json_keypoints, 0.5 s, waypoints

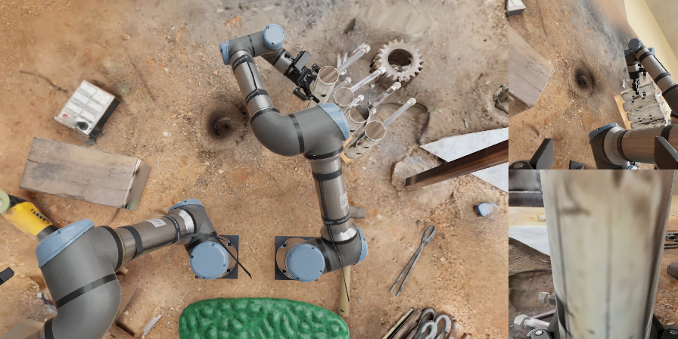R 616 -245 176, -55 -80 -25, -83 56 0, 71. L -14 602 478, 69 -56 -47, 4 -61 79, 88. Camera 80 3 1257, 21 1 -98, 2 -100 -1
{"right": {"points": [681.4, -149.3, 206.4, 653.5, -271.0, 176.4, 578.0, -219.4, 176.3]}, "left": {"points": [-96.7, 668.4, 533.6, -11.9, 568.9, 520.1, -16.6, 634.5, 435.0]}}

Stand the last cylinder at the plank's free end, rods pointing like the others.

{"right": {"points": [678.8, -151.6, 203.9, 634.5, -262.1, 173.9, 591.8, -232.9, 173.9]}, "left": {"points": [-96.9, 668.6, 533.5, -12.0, 569.1, 520.2, -16.7, 634.7, 435.0]}}
